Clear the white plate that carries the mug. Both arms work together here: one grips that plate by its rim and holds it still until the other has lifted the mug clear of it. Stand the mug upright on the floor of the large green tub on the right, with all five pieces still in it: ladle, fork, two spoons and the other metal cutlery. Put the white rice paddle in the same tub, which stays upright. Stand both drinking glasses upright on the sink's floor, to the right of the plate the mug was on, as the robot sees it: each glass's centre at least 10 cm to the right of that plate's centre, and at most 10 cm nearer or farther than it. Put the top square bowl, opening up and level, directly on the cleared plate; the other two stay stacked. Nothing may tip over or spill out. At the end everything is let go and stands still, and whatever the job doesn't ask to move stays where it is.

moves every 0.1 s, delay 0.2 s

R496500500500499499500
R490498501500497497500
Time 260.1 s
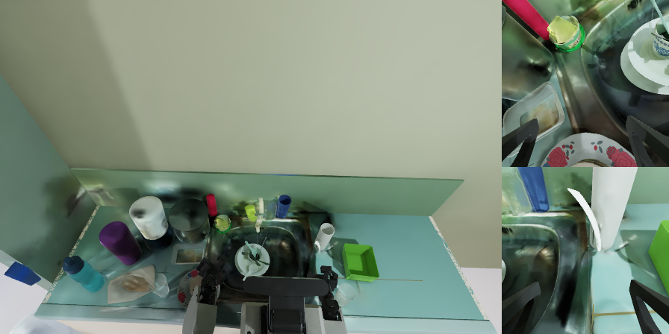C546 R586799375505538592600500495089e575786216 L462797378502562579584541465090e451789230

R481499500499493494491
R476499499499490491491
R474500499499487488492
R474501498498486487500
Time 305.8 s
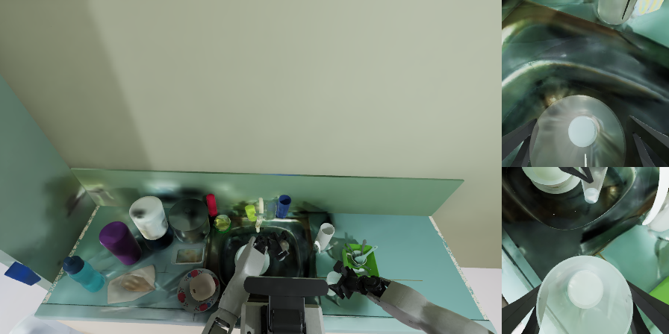C546 R595788357453578542567500575073e681695260 L549817411565570529540501409090e475790294

R478504511 L483484491
R477504511 L480489488501501504500
R474506514 L477490483501502505500
R466506517 L471490479503503506492e477504484
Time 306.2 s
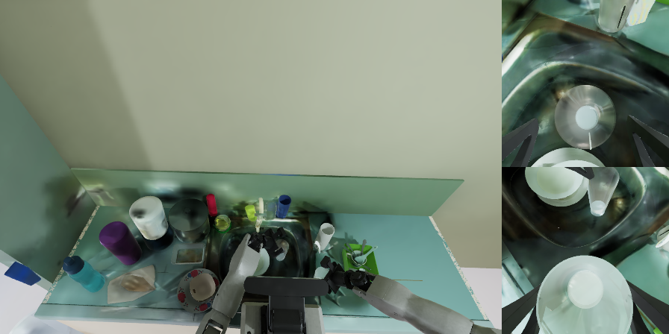C546 R584790362452577542566500575073e680705269 L543806409564570531540503409090e468791293

R461505517 L468494479503503508492e478504482
R462507515 L470499476503503508491
R466509516e484535525 L471502474503504508500
R466511516e482535524 L469502474503504509493
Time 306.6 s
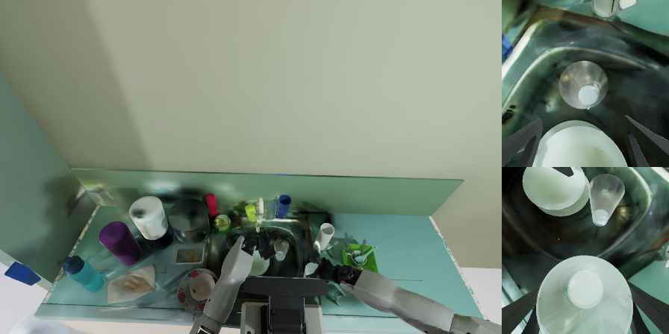C546 R573792369453577542566500575073e677714279 L532801402559574532537510407080e460791289

R466517514 L467503475503504509495
R464525507 L468501476504504509492e477500477
R465521509 L468501476504504509495e481500475
R469521511 L471502475503503508493
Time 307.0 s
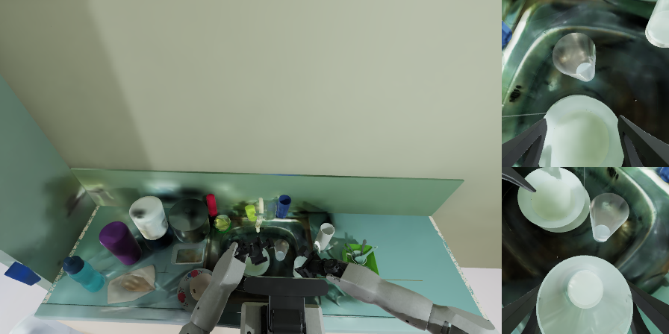C546 R561796377453577543567499574073e671726289 L520800393552579533530519406071e447791283

R471522512 L474501472503505508495
R476527508 L468501475504504509493
R479529505 L467501475503504509495e475494475
R485527503 L468501475503504509493e478494474
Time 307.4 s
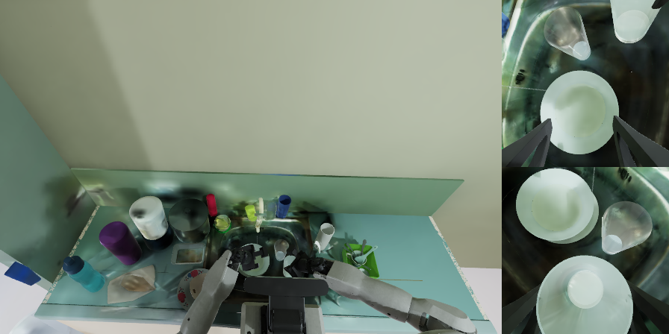C546 R551803382452577542566500575073e663736297 L510799385546581536522528407061e438790274

R490527501 L471501475503503509495
R494522500 L473502473503504509493
R496520498 L469501475503504509495
R497516498 L468501474503504509492
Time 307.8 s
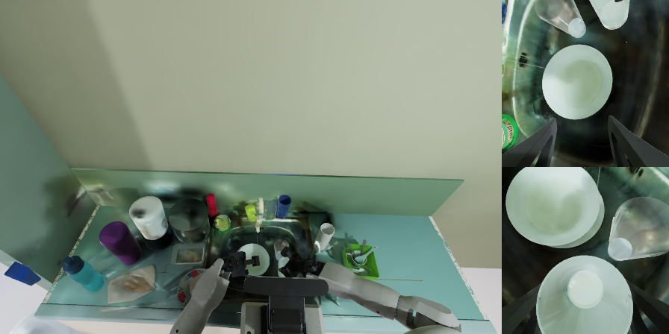C546 R546813384452577542566500575073e658742300 L498797376538584539514536408051e428788266

R497515498 L469501475503504509495
R497513497 L470503473503504509494
R497512497 L470504474503504509500
R497510497 L470504473503504509500
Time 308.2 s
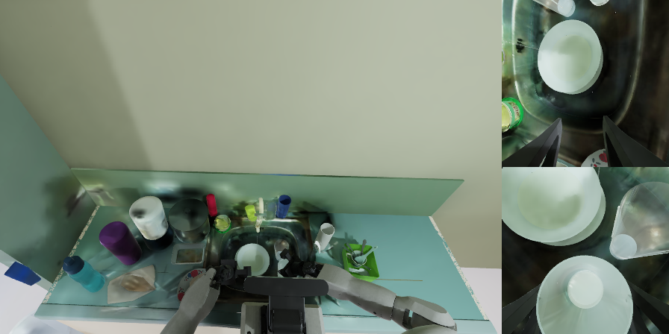C546 R546819384453577542567500575073e657744301 L486796368530586542505542410041e416782257

R498510497 L471505472503504509500
R498510497 L471505471503504509495
R498510497 L472507470502504508495
R497509496 L473507471501504508495
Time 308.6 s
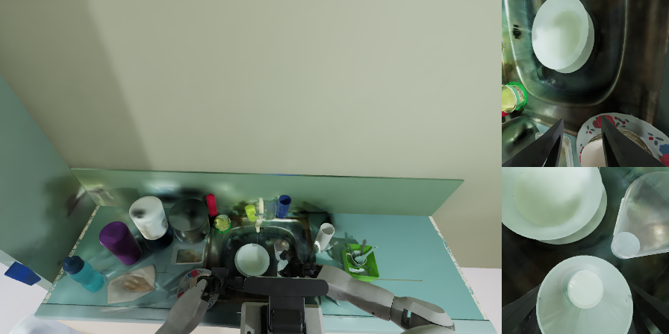C546 R546822384453577542567500575073e656745301 L475795359523585547496549413037e405773245

R497508496e497508496 L474507472501504508500
R497506497e497507496 L476506474502504508500
R497504497 L477506474502504507500
R498505495 L479506474501503506495
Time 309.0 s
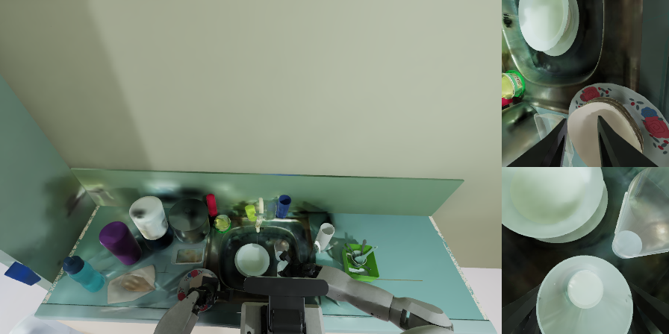C546 R546823384452577543566500575073e655746300 L464796351516585550487552416031e396762233

R498505496 L479506475501503506495
R498504496 L480506476501503506495
R498504496 L481507477500503506500
R499503497 L484508480500503506500
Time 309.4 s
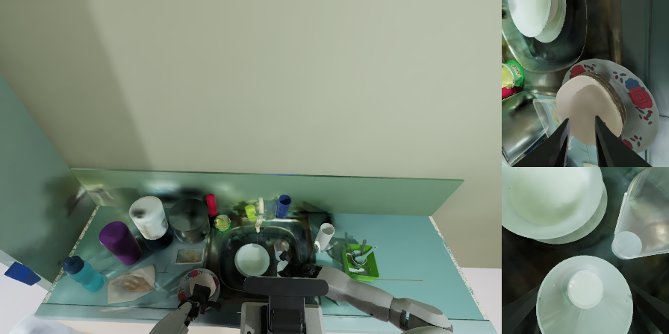C546 R546824384452577543566500575073e655747300 L455796344511583554479555419025e391752222

R500502498 L486507484500503505500e507489475
R500502498 L488507487500502504500e513496477
L489508490501500502500
L493510491500501501500
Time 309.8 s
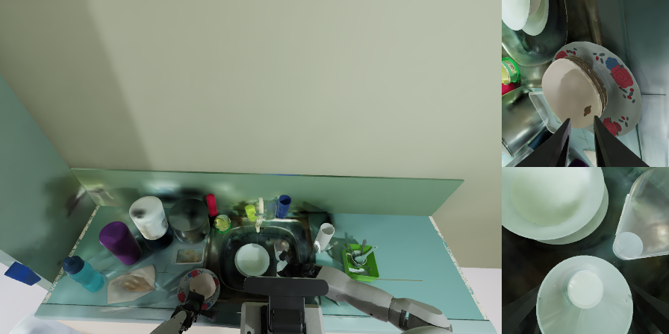C546 R545824384452577543566500575073e655747300 L448798339506583556471555422024e390744215

L493510493
L493509498500500502500e516510489
L496508500e520515489
L498508502
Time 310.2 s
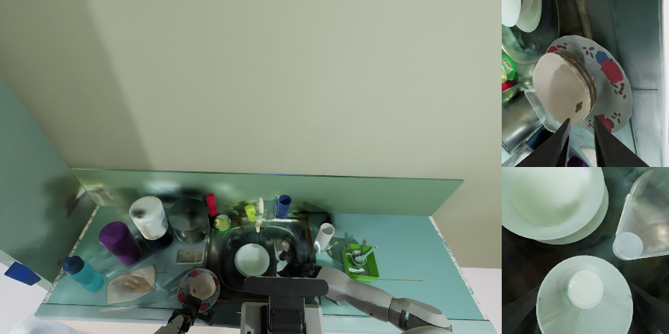C546 R545824384452577543566500575073e655747300 L445800336506582557469555423024e393744209

L500508503
L498507504
L498505504e513512498
L499504501e513510496
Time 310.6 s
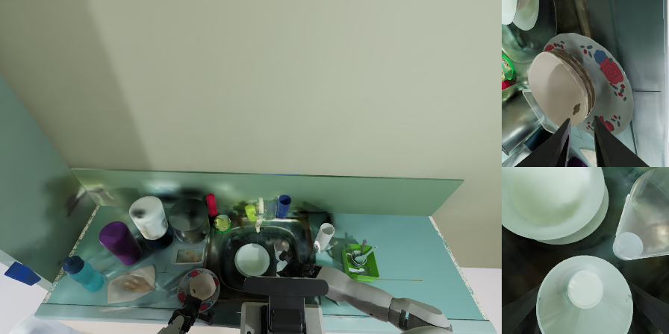C546 R545824384452577543566499575073e655747300 L445803337505582557470556423024e398748207

L500502500
L499502498
L499502499
L499502499
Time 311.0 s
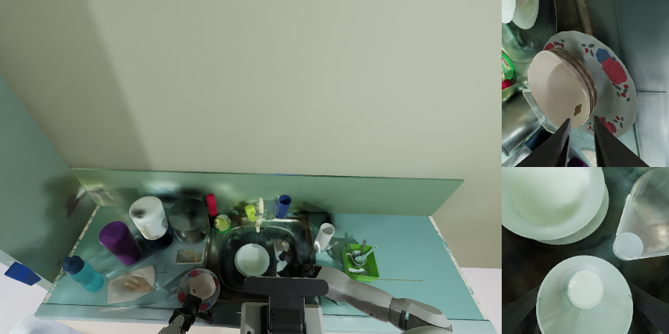C546 R545824384452577543566499575073e655747300 L445803338505582558470556423024e401751207

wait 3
R500500500500500500518 L500502500
R500500500500500500518 L500503500
R500500500500500500516 L499506502499500500500
L499509504e512512500
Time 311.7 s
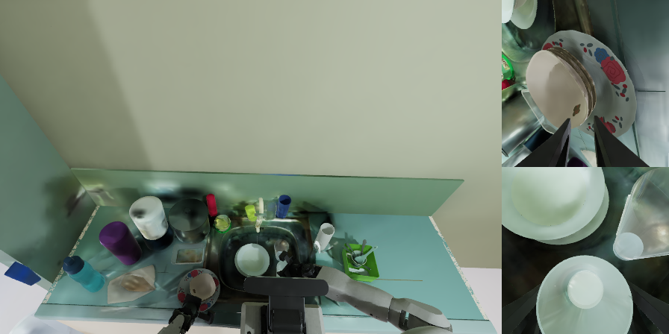C546 R545824384452577543566500575080e655748300 L444804338505582557469556423024e401751207

R501496502 L499510506499499499500e515515500
R502493501 L499509507
R505488498 L501507506
R508483497 L500505505
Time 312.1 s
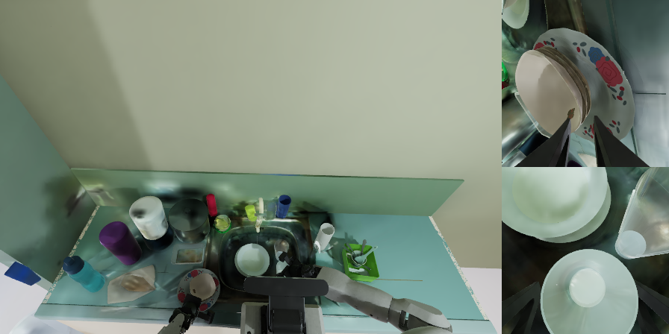C546 R545824383452577542566500575089e655747300 L444808339505583556469554422024e403754207

R513474496 L500502505
R516467494 L501501504e510508499
R512476497 L501500503e512509498
R514476499502502502500 L501499502501499499487
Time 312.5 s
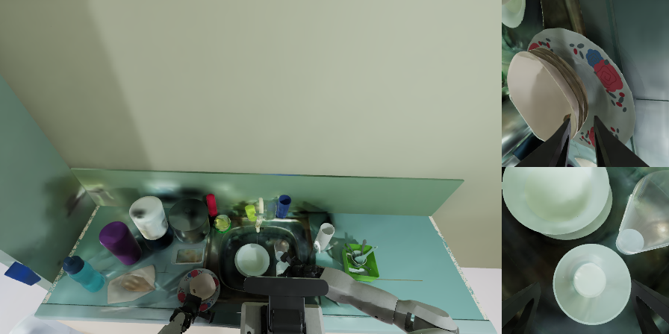C546 R547818379452577541565501576089e658744297 L444810340505583555470554421024e405756208

R516473496503502503500 L501500501500500499487
R516471493503502502500 L500499501500500500494
R522472493504503502500 L499499501500500500491e508505498
R523472491504503504500 L500499501500500500491e511506497
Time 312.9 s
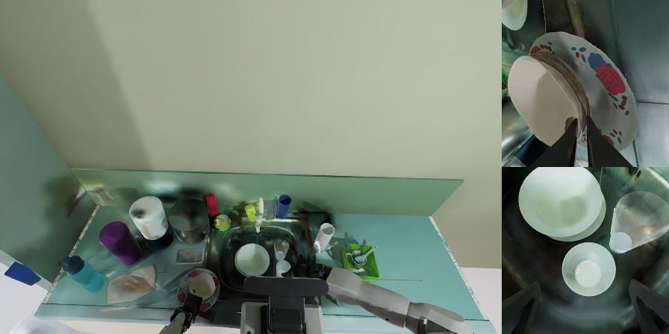C546 R551807377450575544566501575089e664737293 L444810340506583555470554422010e408757207

R521475489504503504500e518479474
R524476491504503504500e517478473 L501497501
R523478488504503505500 L500496501
R518485488502502503500 L501492500
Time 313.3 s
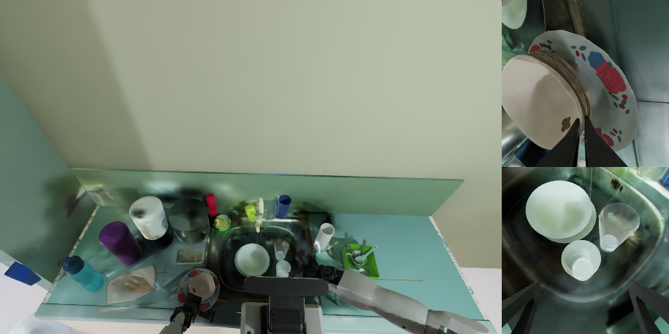C546 R558795375448569550569500572089e671729285 L444810340505583555470554421005e410759206

R516489493502502501500 L502487500e510505496
R507492500 L503479500e511505496
R502496501 L504477500
L504481500
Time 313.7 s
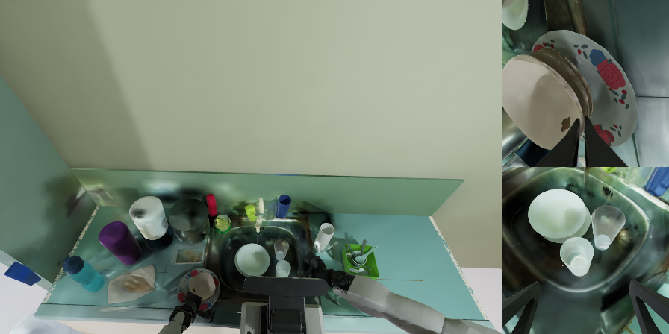C546 R565790371447565554571500571089e675722278 L444807340505584554470553421005e410759206

R500498501 L502485500
R500498501 L501487499e510506497
L501488499e513507497
L502489501
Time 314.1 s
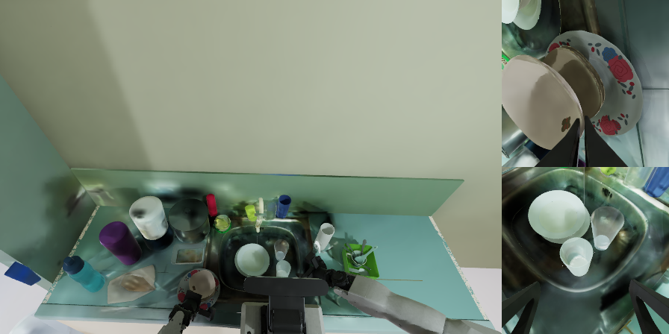C546 R565790371447565554571500570089e675721277 L445800340505584555470554421005e411760206

L502491501
L500492501
L500492501e513507497
L501492500e516509497
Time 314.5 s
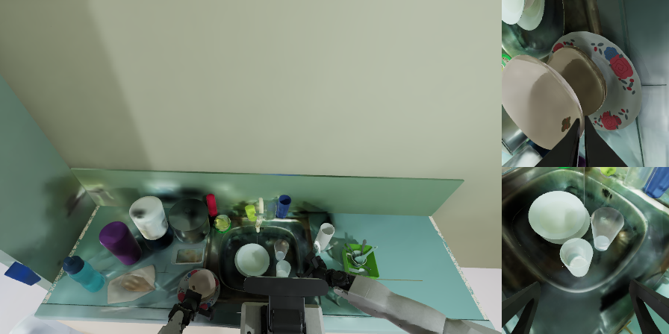C546 R565789371446565554571500571089e675721277 L446797339505584554470553421005e414761205

L502492501
L501495501
L499497500
L499498500
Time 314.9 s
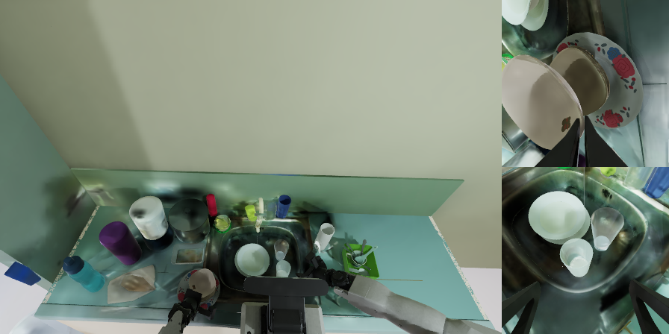C546 R565789371446565554571500571089e675721277 L446795339506584554471554421005e417763205

hold
hold
hold
hold
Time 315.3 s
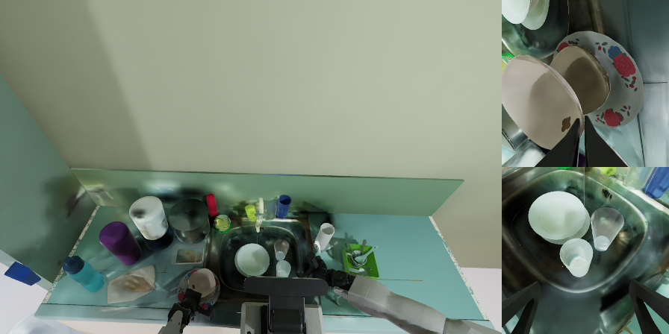C546 R565789371446565554571500570089e675721277 L446795339506584555470554421005e417763205

hold
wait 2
L505500504
L510501508
L520500517499500500496
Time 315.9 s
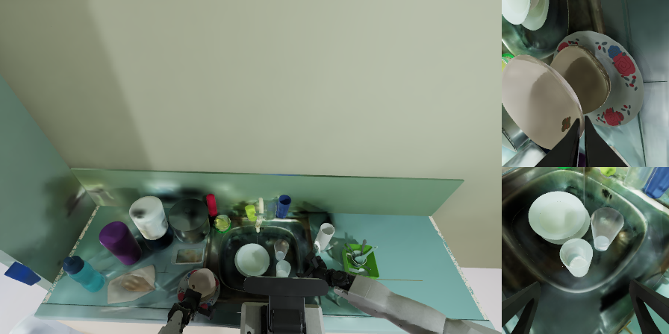C546 R565789371446565554571500570089e675721277 L446794339505584555470553421005e417764206

L524500522498500500496
L527498528499501500496
L527497530499501500496
L526499529
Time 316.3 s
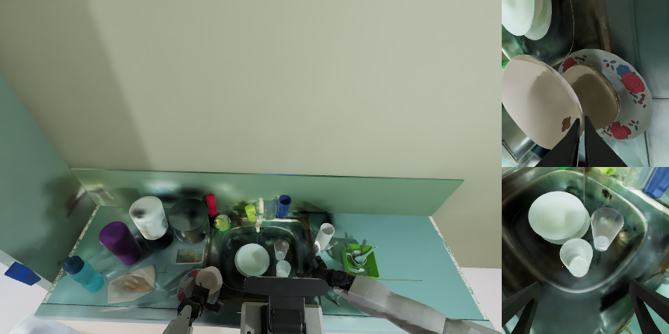C546 R565789371446565554571500570089e675721277 L455795344506586551469551419005e419771215

L528500529499500500496
L528503528499500499496
L527504528499500499496
L527507527499500499496
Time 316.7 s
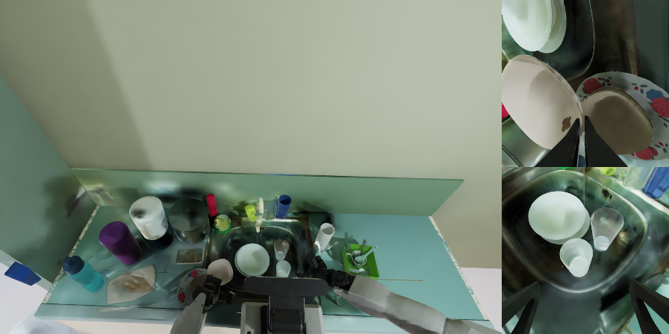C546 R565789371446565554571500570089e675721277 L466796353506587549468548418005e422780231

L526510525498499500496
L526512524
L527513524499500499496e513510531
L526515523e512508530
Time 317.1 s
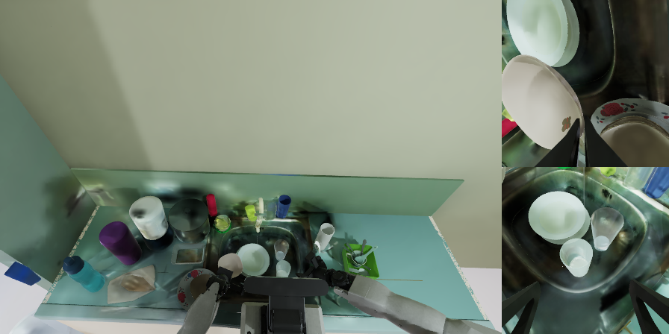C546 R565789371446565554571500570089e675721277 L477800363506588547467546417005e429786244

L525515524498500500496
L524515524
L527514524499500499496
L527515521498500498496
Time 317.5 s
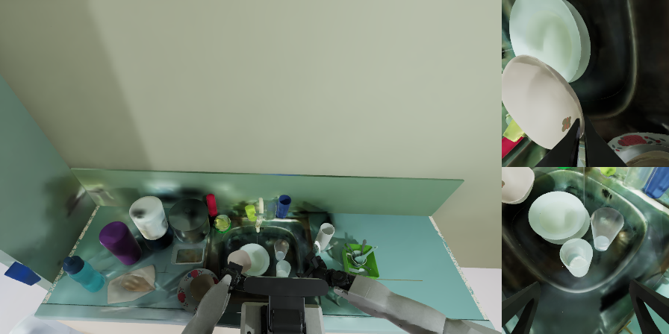C546 R565789371446565554571500570089e675721277 L487807371506590544467543416005e435790255

L525515522
L522515519499500500496e513503522
L520515516e510502519
L514514512
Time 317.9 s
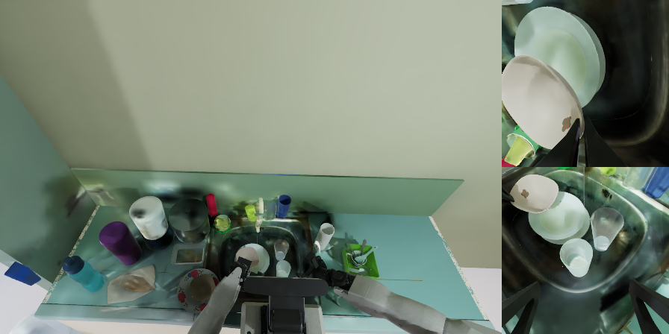C546 R565789371446565554571500570089e675721277 L497813378507591542467542415005e444792263

L509513510
L507513506
L507512504499500499496
L505511502
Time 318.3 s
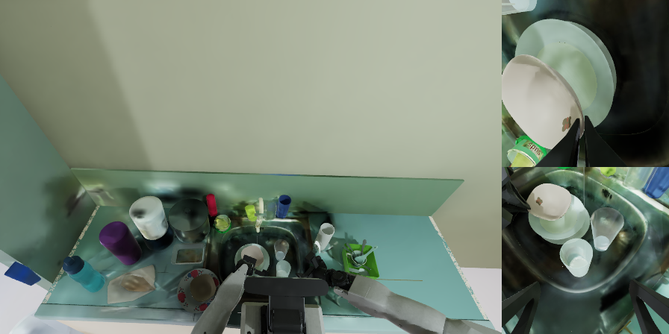C546 R565789371446565554571500570089e675721277 L502819383507591541466541415005e447793268

L503509502
L502509501
L502509500
L503506499
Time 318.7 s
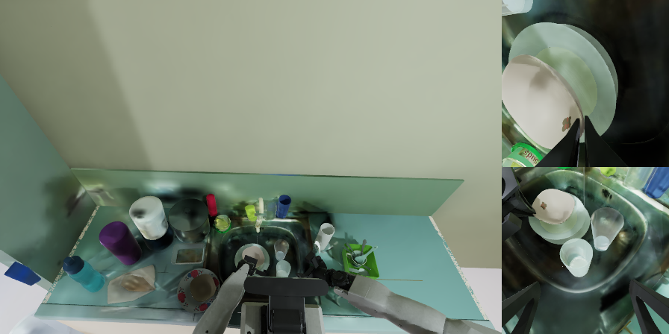C546 R565789371446565554571500570089e675721277 L503822384507591541467541415005e448793268

L502506498
L502507498
L502508499
L502508498
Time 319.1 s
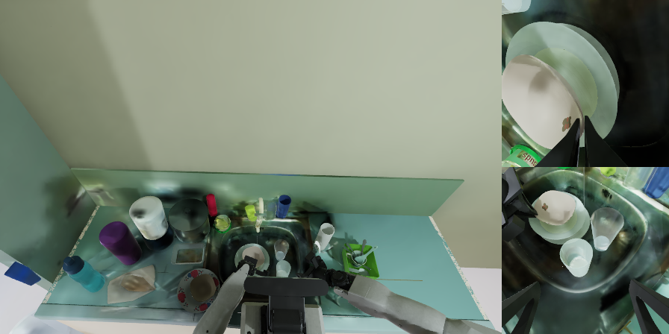C546 R565789371446565554571500570089e675721277 L503824385507591541467541415005e448793268

L503506497
L503503497
L502502498
L502502498
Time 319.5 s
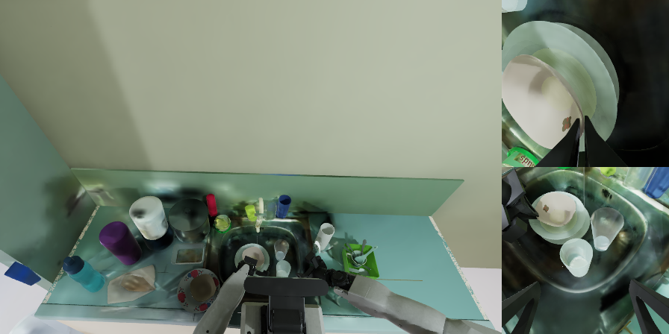C546 R565789371446565554571500570089e675721277 L503826385507591541467541415005e448793268

L502502498
L501502498
hold
hold
hold
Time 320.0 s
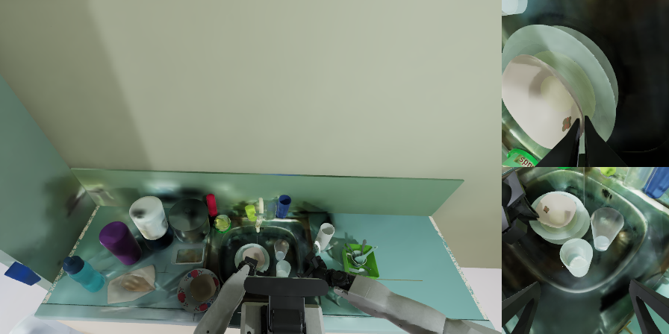C546 R565789371446565554571500570089e675721277 L504826384508591541467541415005e448793268

L500500500500500500518
L500500500500500500518
L500500499499500500514
hold
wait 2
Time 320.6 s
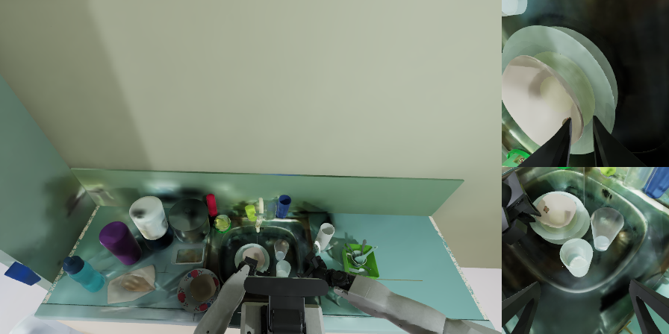C546 R565789371446565554571500570089e675721277 L504826384508591541467541415021e448793268

hold
L500498500
L500496499
L499490496501500500507
L498484494501500500507
L494476491500500501519
L491472489500500501516
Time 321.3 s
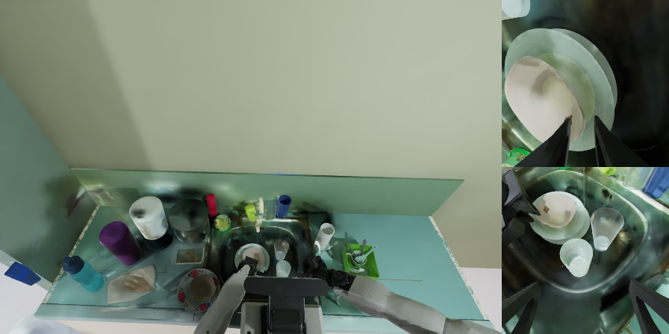C546 R565789371446565554571500570089e675721277 L505823383508591541467541415026e448793267

L488466489501499501530
L485464488501499500523
L488471490501500500523
L491479493500500501513e484496503
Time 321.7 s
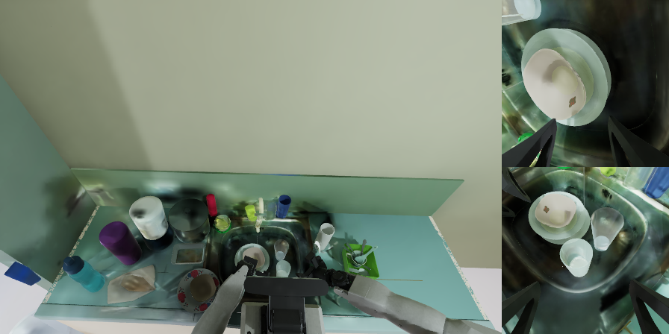C546 R565789371446565554571500570089e675721277 L502811378508591541467541415058e446793267

L492484493500500501521e484496505
L492481495500500501516
L492481497501500500508
L494485499
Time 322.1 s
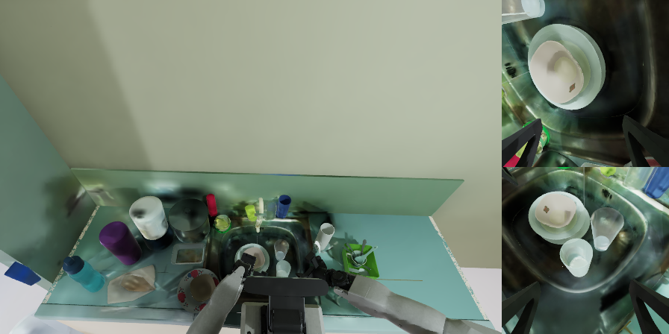C546 R565789371446565554571500570089e675721277 L500803374508591540466540415086e442792267

L496493499
L497498500e492498503
L498500500e493498503
L496500501
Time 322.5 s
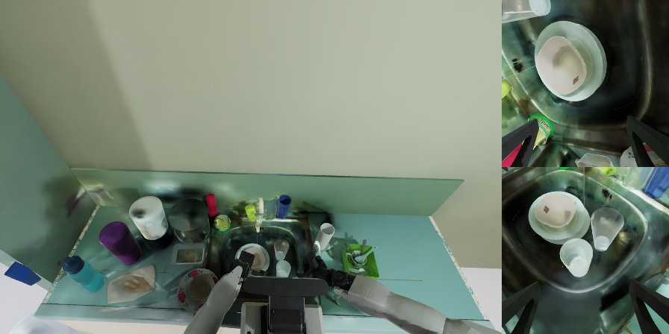C546 R565789371446565554571500570089e675721277 L498798374509591541467541415090e440791268

L497499501
L498499501
L498500501
hold
hold
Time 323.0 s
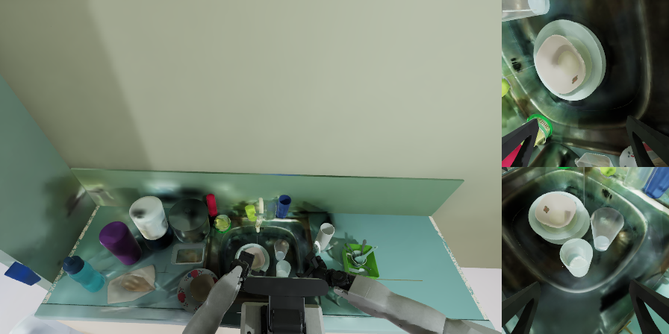C546 R565789371446565554571500570089e675721277 L498798374508591541467541415090e439791268

hold
hold
hold
hold
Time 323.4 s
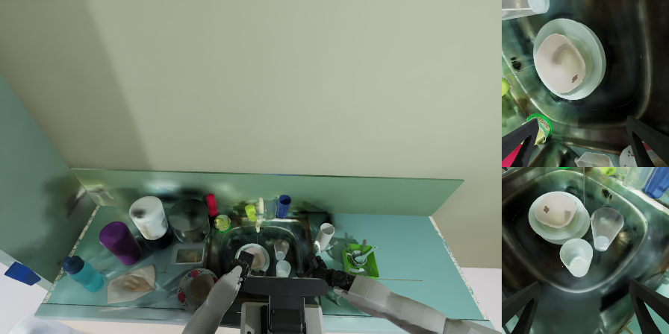C546 R565789371446565554571500570089e675721277 L497798374508591541467541415090e438791268

hold
hold
hold
hold
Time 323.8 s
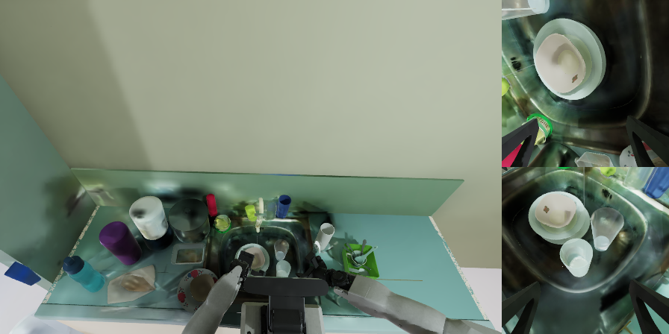C546 R565789371446565554571500570089e675721277 L497798374508591541467541415090e438791268

hold
hold
hold
hold
